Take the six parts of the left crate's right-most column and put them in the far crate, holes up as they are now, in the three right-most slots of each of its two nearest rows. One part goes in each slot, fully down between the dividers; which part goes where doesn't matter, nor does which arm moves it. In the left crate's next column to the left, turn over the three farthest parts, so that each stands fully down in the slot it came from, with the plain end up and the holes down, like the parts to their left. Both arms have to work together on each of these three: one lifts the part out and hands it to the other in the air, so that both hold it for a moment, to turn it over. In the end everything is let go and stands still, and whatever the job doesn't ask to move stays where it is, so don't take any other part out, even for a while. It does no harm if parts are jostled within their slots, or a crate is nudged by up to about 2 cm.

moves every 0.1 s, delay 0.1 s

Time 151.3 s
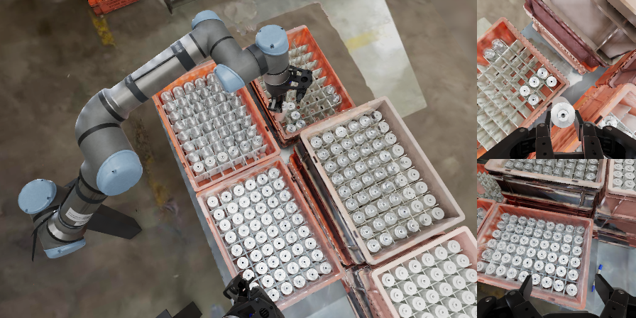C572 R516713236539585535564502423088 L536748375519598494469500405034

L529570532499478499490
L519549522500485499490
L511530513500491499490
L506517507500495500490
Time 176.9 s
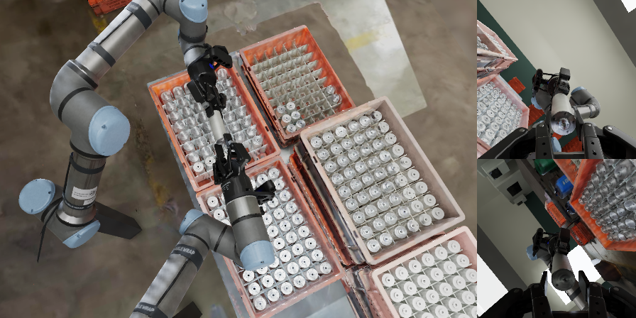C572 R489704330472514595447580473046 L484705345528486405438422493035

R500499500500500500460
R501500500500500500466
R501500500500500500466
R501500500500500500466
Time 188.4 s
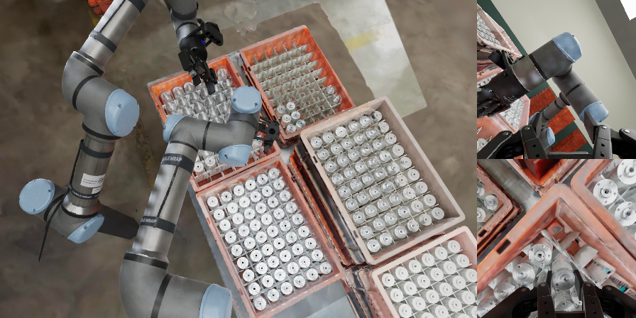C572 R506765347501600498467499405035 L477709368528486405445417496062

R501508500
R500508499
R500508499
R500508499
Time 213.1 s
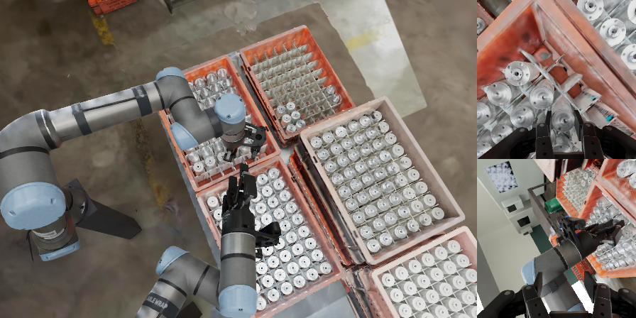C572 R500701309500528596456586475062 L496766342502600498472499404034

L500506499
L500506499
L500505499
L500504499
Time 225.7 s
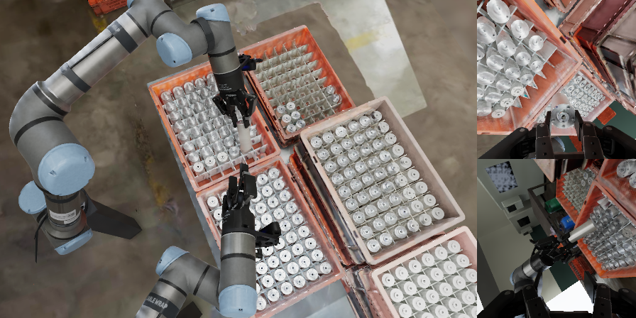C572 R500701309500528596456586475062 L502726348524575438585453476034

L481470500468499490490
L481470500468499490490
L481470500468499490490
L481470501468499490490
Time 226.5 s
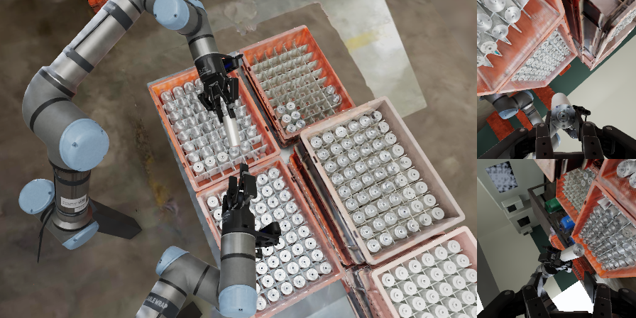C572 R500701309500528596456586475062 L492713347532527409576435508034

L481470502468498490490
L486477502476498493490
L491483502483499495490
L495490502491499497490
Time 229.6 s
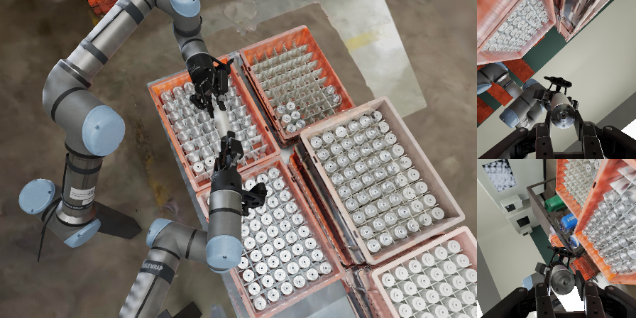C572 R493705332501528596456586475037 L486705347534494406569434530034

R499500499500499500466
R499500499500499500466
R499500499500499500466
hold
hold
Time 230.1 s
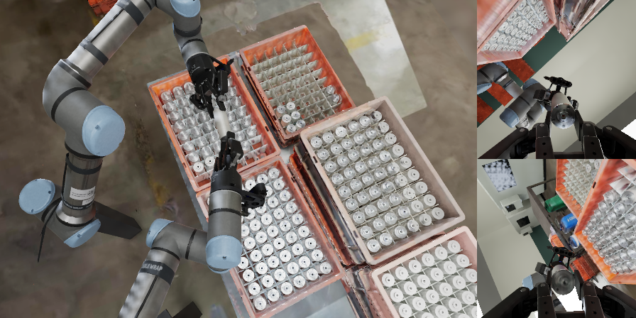C572 R493705332501528596456586475035 L486705347534494406569434530034

hold
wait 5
L501500500500499500540
L501500501500499500540
L501500501500499500540
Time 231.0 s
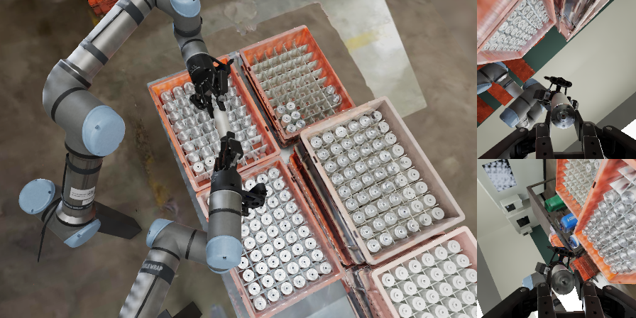C572 R493705332501528596456586475035 L486705347534494406569434530034

L500500501501499500540
L498500505501500500540
L496500509501500500529
L495500514500500500514
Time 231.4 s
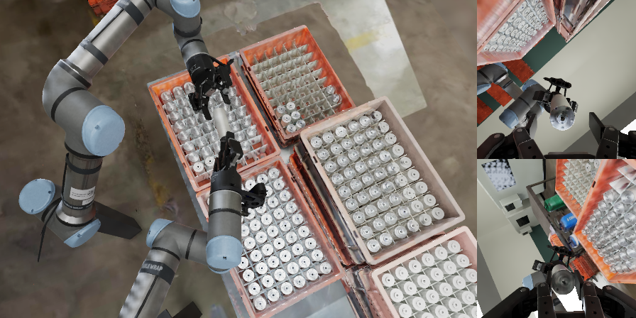C572 R492705332500528596456586475035 L487705348535494406569434530074

L494501518500500500514
R504504502495500498490 L494503521500500500505
R506509505490500497490 L493503522
R509512508486500496490 L493503522
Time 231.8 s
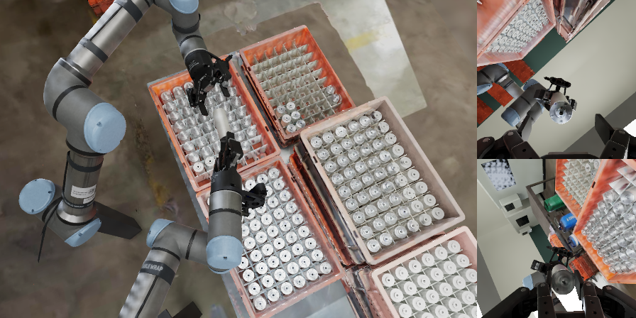C572 R493705332500529596457586473035 L485705352535494406569434530087

R511514509484501495490 L493503522
R511516510482500495490 L493503523
R511517510482500495490 L493503523
R510518511481500494490 L493503523
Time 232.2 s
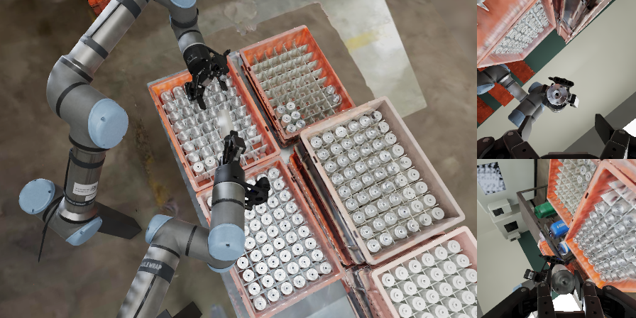C572 R495709334502541591460584463035 L484706357535494406569434530087

R511519511481500494490 L493503523
R511519511481500494490 L493503523
R511519511481500494490 L493503523
R511519511480500495490 L493503523
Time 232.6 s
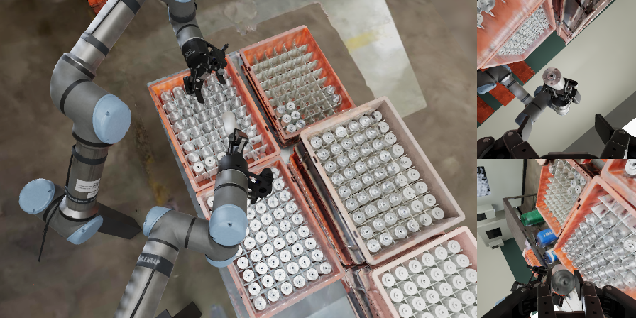C572 R498713336504555584464579450035 L482707362535494406569434530087

R511519511480500495490 L493503522
R511518511480500495490 L493503522
R510518511480500495490 L493503522
R510518511481500494490 L495502517
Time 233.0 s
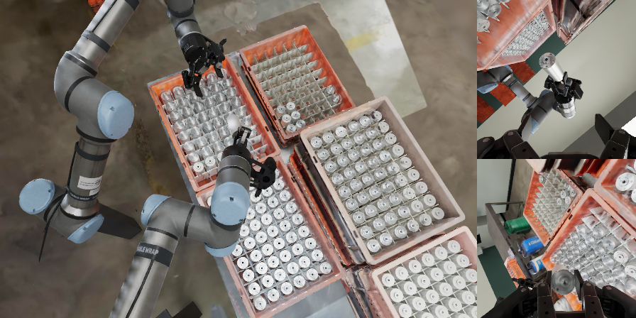C572 R501717339507568573467571438035 L481708368535494406569434530087

R510518511481500494490 L496501512
R511519511481500494490 L498501507
R511519511481499494490 L498500504
R511519511480499495490 L499500502
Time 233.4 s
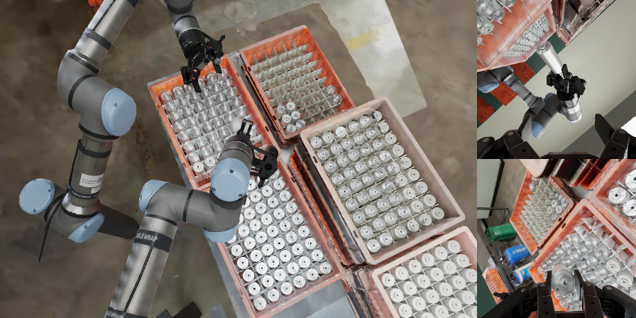C572 R504722341511578562470562427035 L480708371535494406569434530087

R511518510480499495490
R511518510480500495490
R511518510481500494490
R511518510481500494490
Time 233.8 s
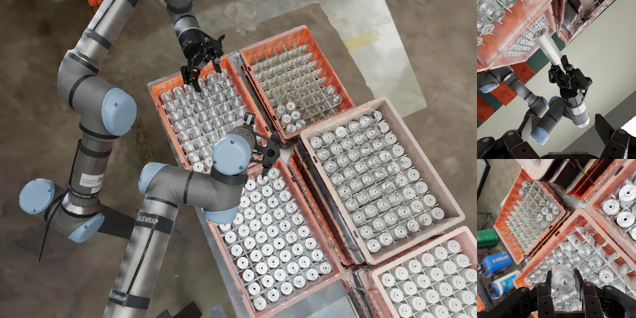C572 R507726343514586548473550418035 L480708371535494406569434530087

R511518511481500494490
R511518511481500494490
R510518511480500494490
R510518511480500494490
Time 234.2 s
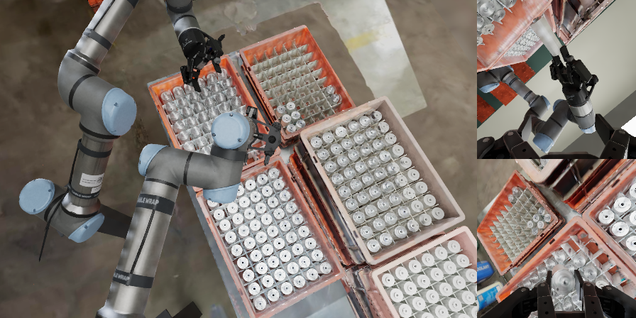C572 R510730346518592534475538411035 L480708371535494406569434530087

R510518510481500495490
R508514508485499496490
R508513508486499496490
R507513507487499496490
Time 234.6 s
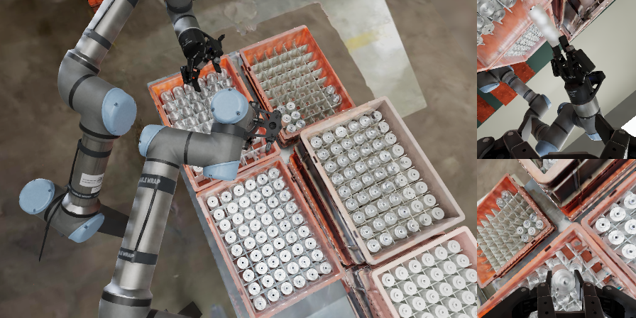C572 R512734348522595520476525406035 L480708371535494406569434530087

R506512507488500496490
R506512507488500496490
R506511507488500497490
R506510507489500497490
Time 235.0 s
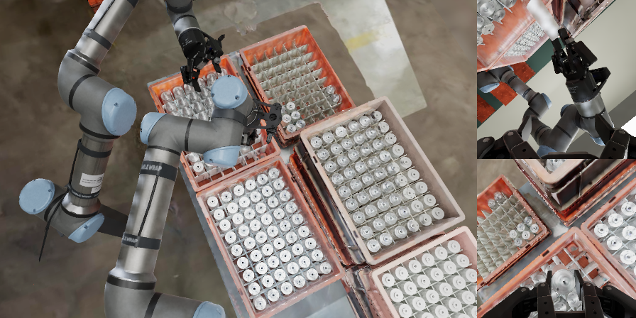C572 R514737349525596510477516404035 L480708371535494406569434530087

R505509506490500497490
R504509505491500497490
R504508505492500497490
R503508505492500498490
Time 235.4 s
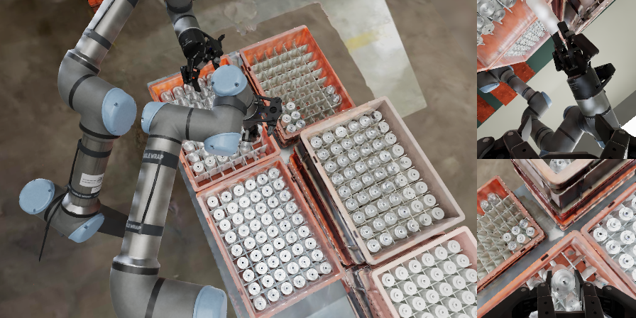C572 R515739350527596502477508403035 L480708371535494406569434530087

R503507505493500498490
R503507504493500498490
R502506504494500498490
R502505503495500498490
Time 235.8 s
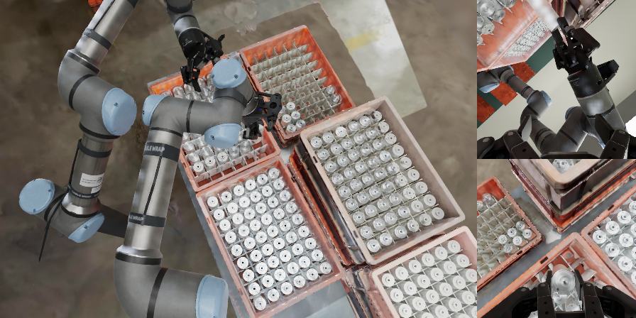C572 R517740351529596496477503403035 L480708371535494406569434530087

R501505503497500499490
R500505502
R499505502
R499505502
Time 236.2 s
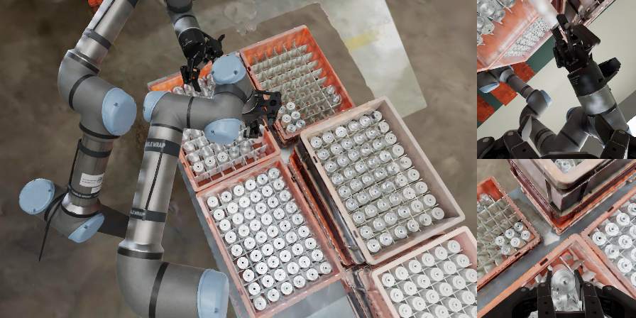C572 R517741352530595493477500403035 L480708371535494406569434530087

R499506502
R499506501
R499507501
R499507501
R499506501
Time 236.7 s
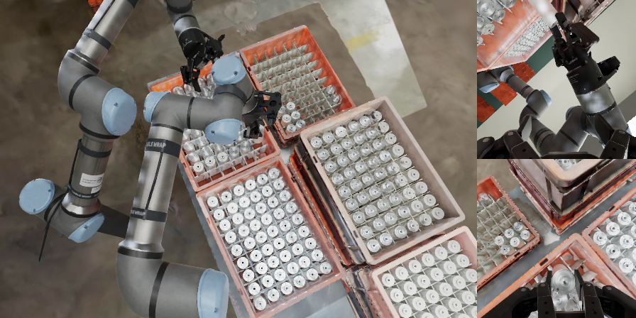C572 R517742352530595493477500403035 L480708371535494406569434530087

R499505501
R499505501
R499505501
R499504501
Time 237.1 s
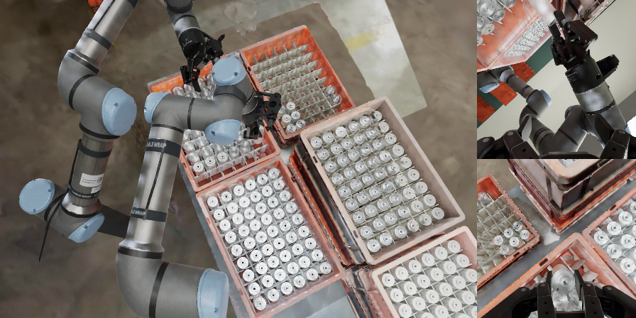C572 R517744352530595493477500403035 L480708371535494406569434530087

R499503501
hold
hold
hold
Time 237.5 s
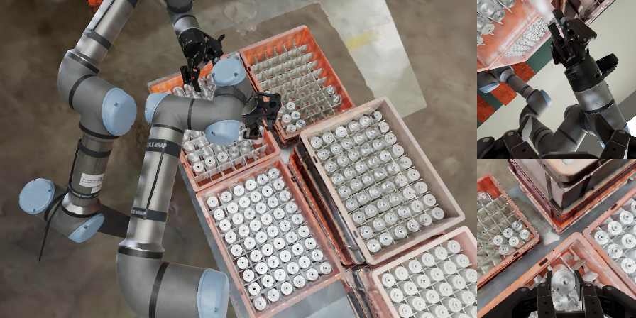C572 R517744352530595493477500403035 L480708371535494406569434530087

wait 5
R500504499499500500490
R500508499
R500508499
R500511499498500500490
R500512499497500500490
R500511499
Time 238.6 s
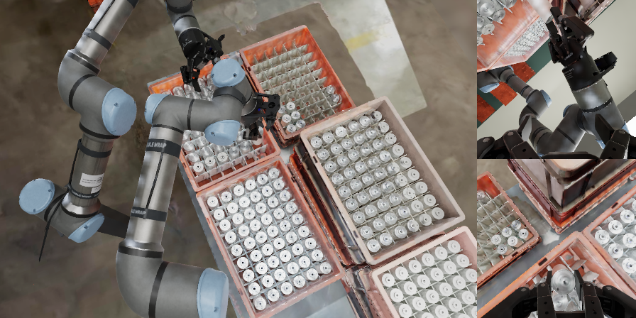C572 R517746352530595492477499403035 L480708371535494406569434530087

R500512499
R500513500
R500514500
R500515500
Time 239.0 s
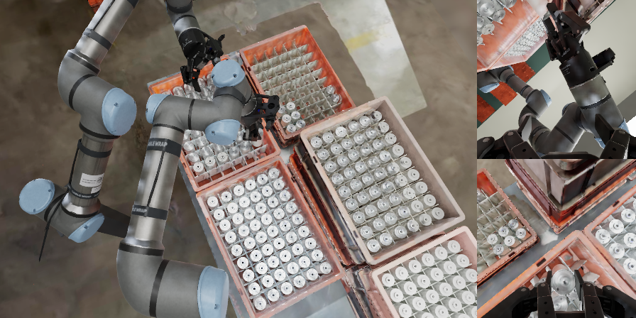C572 R517749352530595490477497403035 L480708371535494406569434530087

R500516500
R500515500
R500515500
R500515499
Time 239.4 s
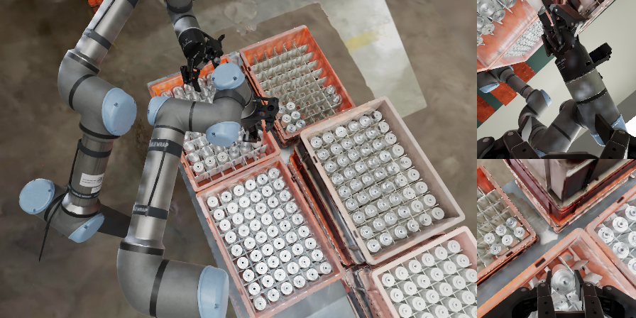C572 R517753352530595490477497403035 L480708371535494406569434530087

R500515499
R500515499
R499515499
R499514498
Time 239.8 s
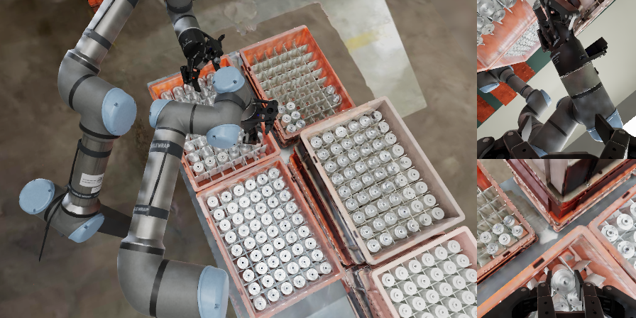C572 R517757352530595490477497403035 L480708371535494406569434530087

R499513499
R500512499
R500510499
R500509499
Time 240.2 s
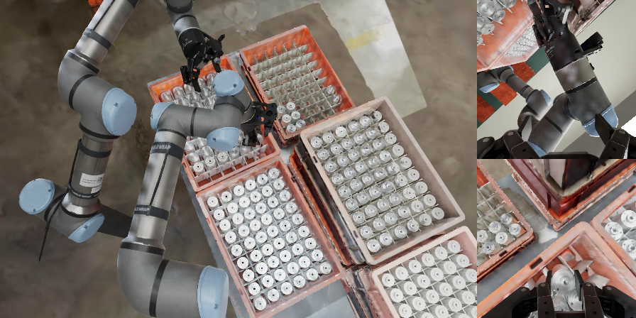C572 R517761351530595490477497403035 L480708371535494406569434530087

R500508499
R500507500
R500506500
R500505500
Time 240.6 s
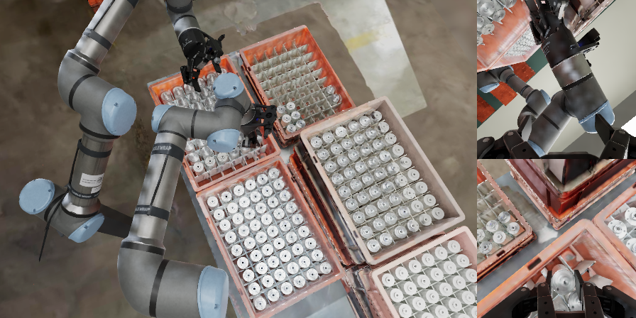C572 R516763351530595490477497403035 L480708371535494406569434530087

R500505500
R500505500
R500504500
R500504500
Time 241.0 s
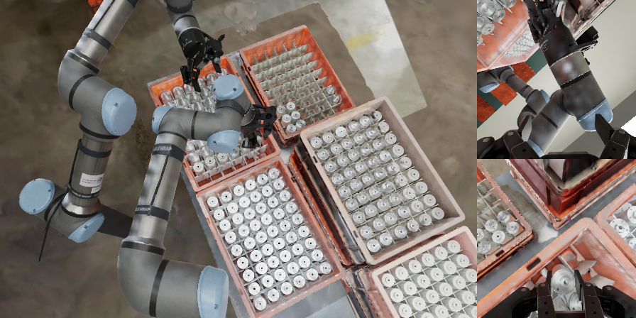C572 R516765351530595490477497403035 L480708371535494406569434530087

R500504500
R500504500
R500504500
R500504500
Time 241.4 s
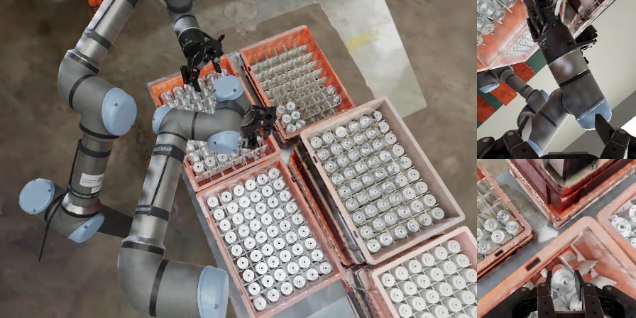C572 R516765351530595490477497403035 L480708371535494406569434530087

R500504500
R500504500
R500504500
R500505500
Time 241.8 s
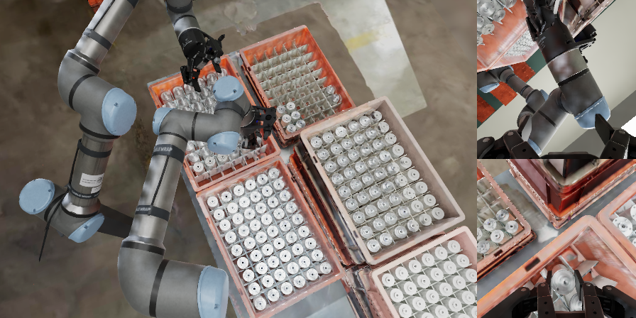C572 R516766351530595490477497403035 L480708371535494406569434530087

R500505500
R500505500
R500503500
R500502500
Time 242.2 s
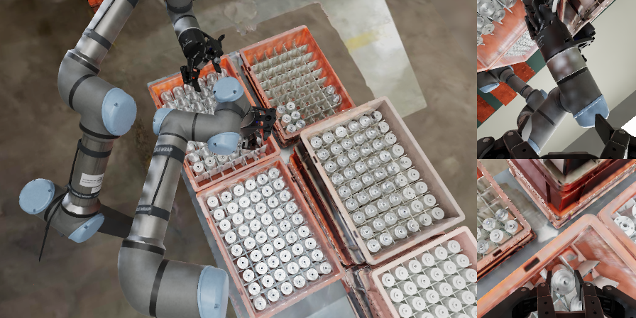C572 R516767351530595490477497403035 L480708371535494406569434530087

R500502500
R500500500
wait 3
R500500500500500500514
R500500500500500500506
R500500500500500500506
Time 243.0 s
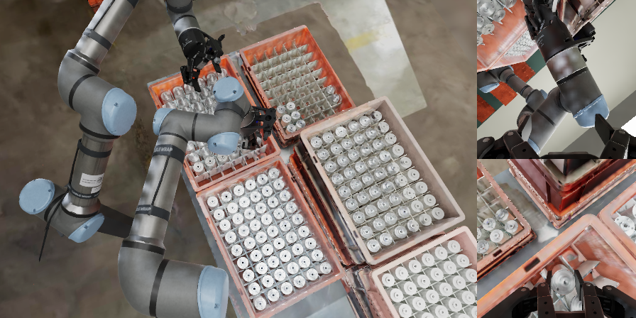C572 R517767351530595490477497403035 L480708371535494406569434530087

R500500500500500500506
R500497500500500500506
R500494500
R500483500
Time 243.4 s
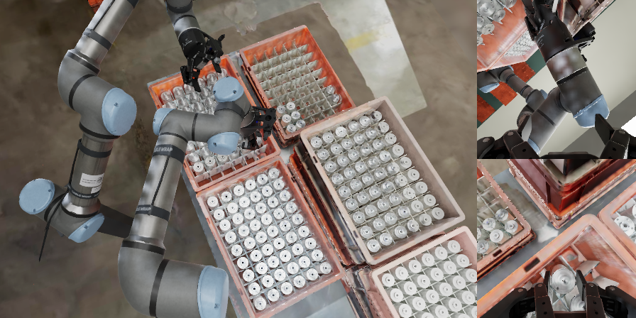C572 R517767351530595490477497403041 L480708371535494406569434530087

R500473500
R500462500
R500453500
R500445500501500500540
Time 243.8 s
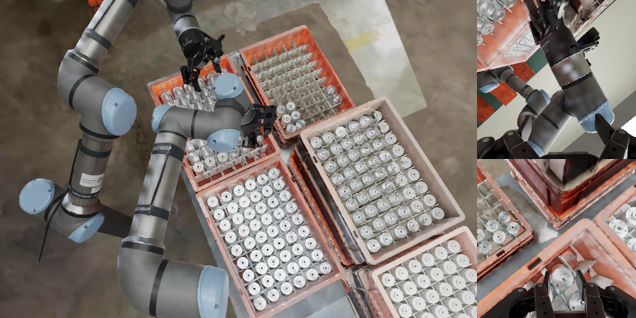C572 R517762351530595490477497403041 L480708371535494406569434530087

R500440500501500500540
R500437500501500500540
R500436500501500500540
R500451499500500500539
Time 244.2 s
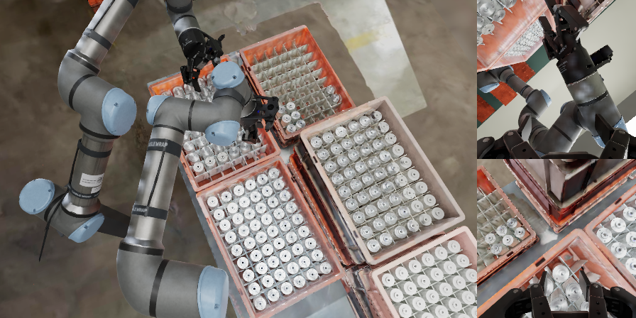C572 R517749352530595490477497403056 L480708371535494406569434530087

R500468499500500500524
R500482499500500500509
R500491500500500500507
R500496500
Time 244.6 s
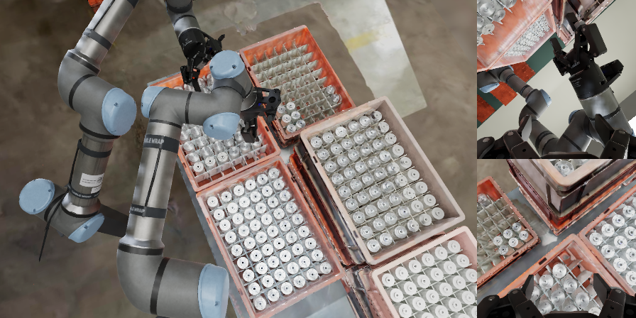C572 R516739352530595490477497403086 L480708371535494406569434530087

hold
hold
hold
hold
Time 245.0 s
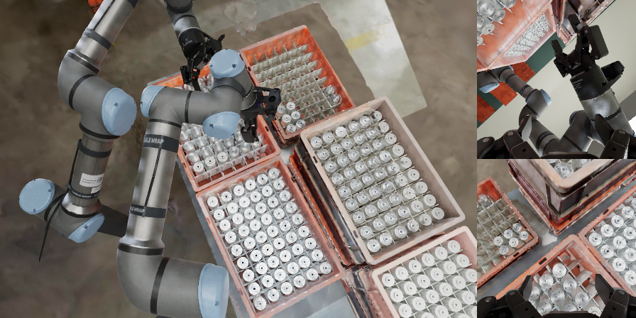C572 R516738351530595490477497403088 L480708371535494406569434530087

hold
hold
hold
hold
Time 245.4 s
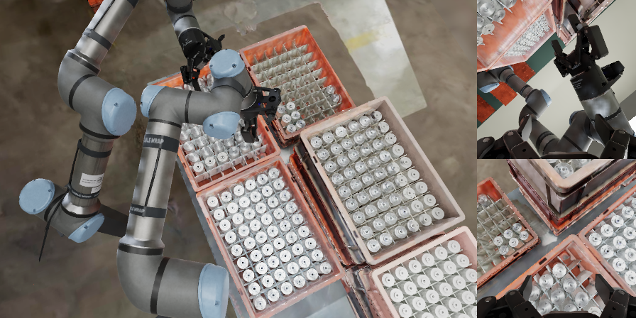C572 R516738351530595490477497403088 L480708371535494406569434530087

hold
hold
hold
hold
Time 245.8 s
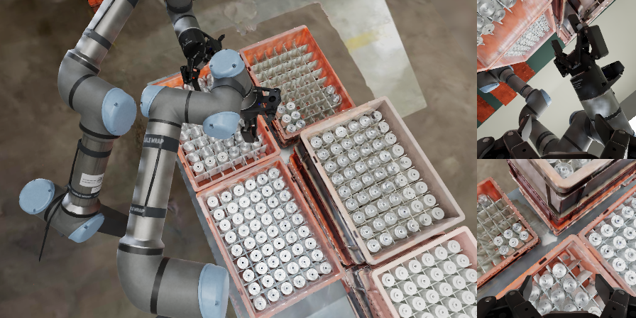C572 R516738351530595490477497403088 L480708371535494406569434530087

hold
hold
hold
hold
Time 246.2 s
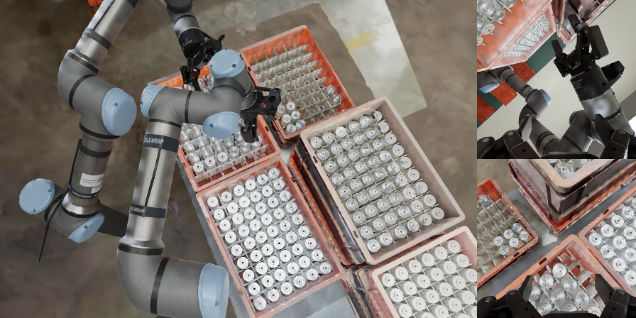C572 R516738352530595490477497403088 L480708371535494406569434530087

done
